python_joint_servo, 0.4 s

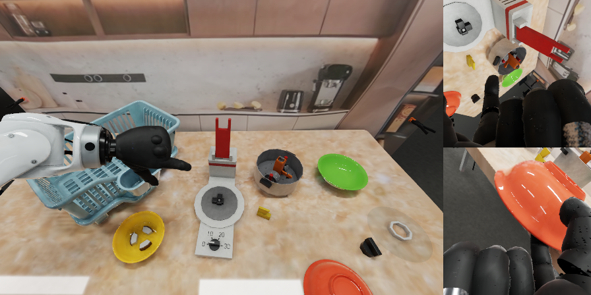R joints -92 -13 -5 -95 123 -49 26, 167 -337 36, 90 36 26, -25 -10 96, 36, tips -9 -131 187, -9 -169 186, -10 -141 106, 3 -138 95, 18 -131 88. L joints 35 -26 -24 -104 73 -33 18, 451 128 258, 8 -16 -98, 43 -89 18, 64, tips -25 116 187, -20 195 186, -14 141 92, 4 140 85, 17 139 82. Camera 170 -9 615, 70 1 -71, 1 -100 0
right.servo_j([-1.603, -0.227, -0.082, -1.656, 2.154, -0.852, 0.447])
right.gripper.move(0.036)
right.move_thumb(-0.009, -0.131, 0.187)
right.move_index(-0.009, -0.169, 0.186)
right.move_middle(-0.010, -0.141, 0.106)
right.move_ring(0.003, -0.138, 0.095)
right.move_little(0.018, -0.131, 0.088)
left.servo_j([0.607, -0.448, -0.423, -1.824, 1.272, -0.577, 0.309])
left.gripper.move(0.064)
left.move_thumb(-0.025, 0.116, 0.187)
left.move_index(-0.020, 0.195, 0.186)
left.move_middle(-0.014, 0.141, 0.092)
left.move_ring(0.004, 0.140, 0.085)
left.move_little(0.017, 0.139, 0.082)

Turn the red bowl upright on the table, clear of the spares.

right.servo_j([-1.587, -0.092, -0.084, -1.828, 2.101, -0.860, 0.385])
right.gripper.move(0.035)
right.move_thumb(-0.009, -0.130, 0.187)
left.gripper.move(0.066)
left.move_index(-0.019, 0.194, 0.186)
